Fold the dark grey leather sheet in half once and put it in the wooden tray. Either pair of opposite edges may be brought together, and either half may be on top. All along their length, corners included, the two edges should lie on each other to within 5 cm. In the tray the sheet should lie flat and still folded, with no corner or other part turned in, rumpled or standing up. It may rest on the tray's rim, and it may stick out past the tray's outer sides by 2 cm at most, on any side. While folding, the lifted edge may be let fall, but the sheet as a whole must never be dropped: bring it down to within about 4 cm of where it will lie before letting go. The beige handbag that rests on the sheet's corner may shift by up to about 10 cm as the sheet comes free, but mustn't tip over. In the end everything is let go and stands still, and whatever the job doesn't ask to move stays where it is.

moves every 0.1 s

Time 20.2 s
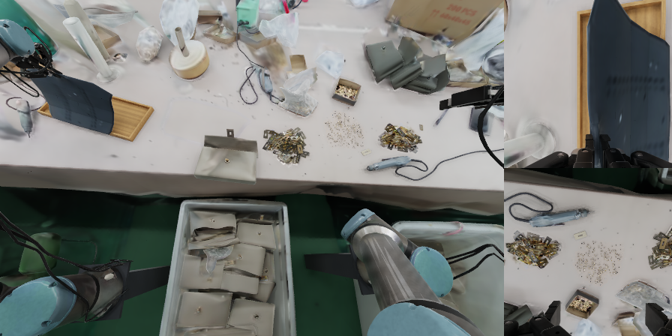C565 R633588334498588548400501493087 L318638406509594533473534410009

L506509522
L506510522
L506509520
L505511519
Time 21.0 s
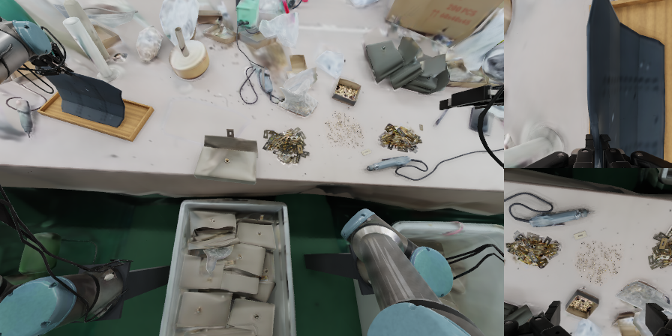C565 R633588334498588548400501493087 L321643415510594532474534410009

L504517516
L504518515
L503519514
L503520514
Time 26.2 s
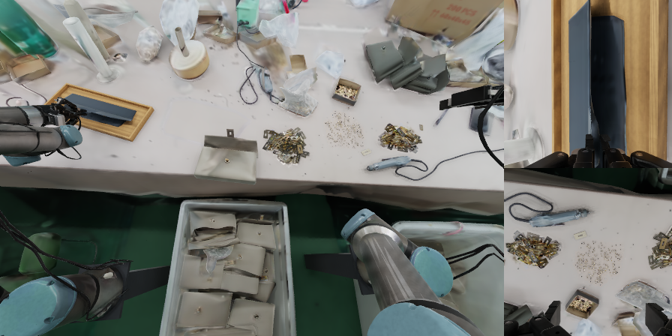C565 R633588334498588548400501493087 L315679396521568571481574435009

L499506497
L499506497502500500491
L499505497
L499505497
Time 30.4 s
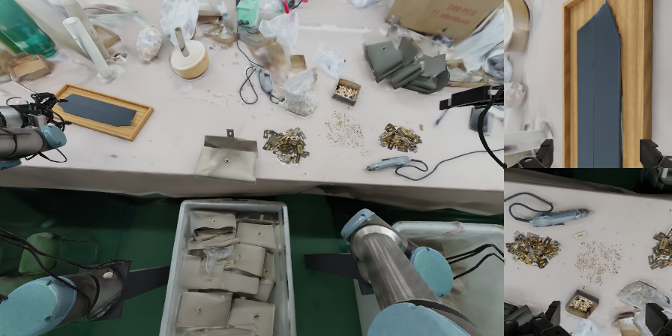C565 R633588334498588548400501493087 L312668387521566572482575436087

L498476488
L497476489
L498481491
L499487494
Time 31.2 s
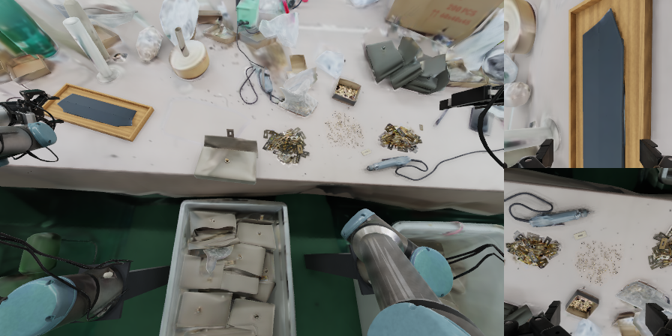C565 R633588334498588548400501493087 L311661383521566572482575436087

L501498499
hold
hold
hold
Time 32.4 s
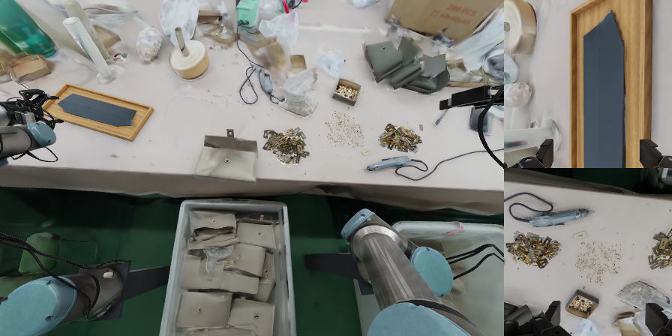C565 R633588334498588548400501493087 L312660383521566572482575437087

hold
hold
hold
hold
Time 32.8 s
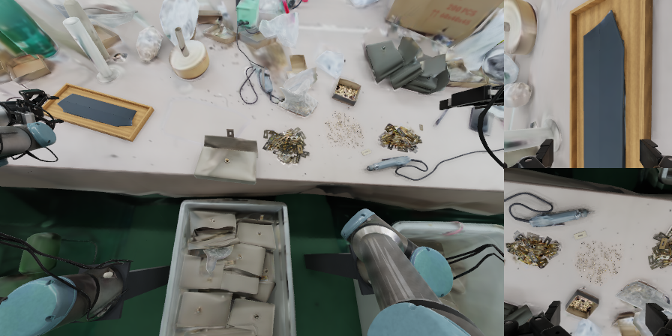C565 R633588334498588548400501493087 L312660383521566572482575437087

done
